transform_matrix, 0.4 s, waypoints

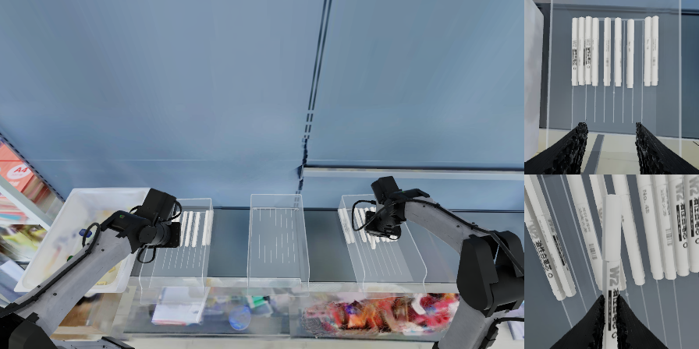R 385 -323 66, 17 1 -98, -19 -98 -4, 12. L 313 319 159, 41 3 -91, 5 -100 -1, 44. Camera -67 38 890, 65 1 -76, 1 -100 -1
right matrix: 0.965 -0.195 0.174 0.385 -0.199 -0.980 0.006 -0.323 0.169 -0.041 -0.985 0.066; gripper: 0.012
left matrix: 0.911 0.051 0.410 0.313 0.044 -0.999 0.026 0.319 0.411 -0.006 -0.912 0.159; gripper: 0.044

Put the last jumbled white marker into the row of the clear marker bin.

right matrix: 0.966 -0.033 0.257 0.424 -0.072 -0.987 0.143 -0.298 0.249 -0.157 -0.956 0.059; gripper: 0.005
left matrix: 0.911 0.051 0.409 0.313 0.044 -0.999 0.025 0.319 0.410 -0.005 -0.912 0.159; gripper: 0.045
